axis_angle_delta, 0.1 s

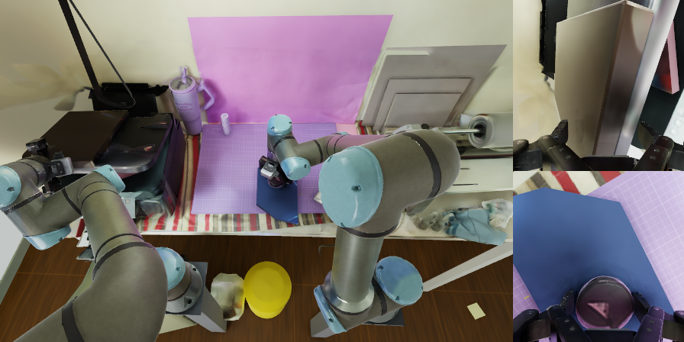R 402 -3 25, 0 0 -100, 47 88 0, 76. L 273 658 290, 67 32 -67, -65 -18 -74, 88. Camera -192 32 974, 55 4 -83, 5 -100 -2

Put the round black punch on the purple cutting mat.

right position: -0.1 -0.1 0.0; gripper: 3.6
left position: 0.6 0.3 -0.6
